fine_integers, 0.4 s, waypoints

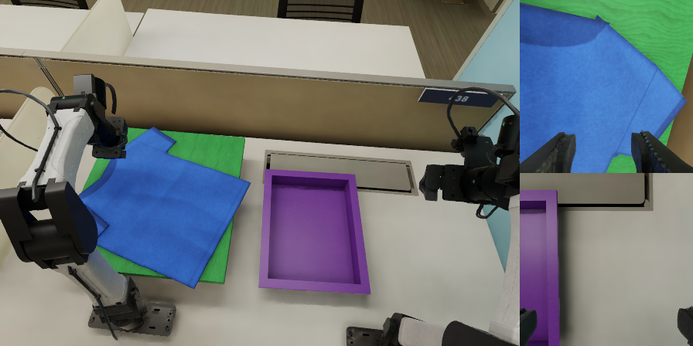R 275 -352 315, 46 1 -89, 2 -100 0, 81. L 381 416 188, 35 8 -93, 93 10 35, 31. Camera -92 12 858, 55 3 -84, 10 -99 3
27549,-35226,31475,-30443,-308,-7446,8106,38137,41597,18849,19254,21672,4357,3148

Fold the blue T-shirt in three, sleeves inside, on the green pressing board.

27554,-35220,31487,-30439,-309,-7453,8120,47885,35985,16335,25473,16789,4706,3242
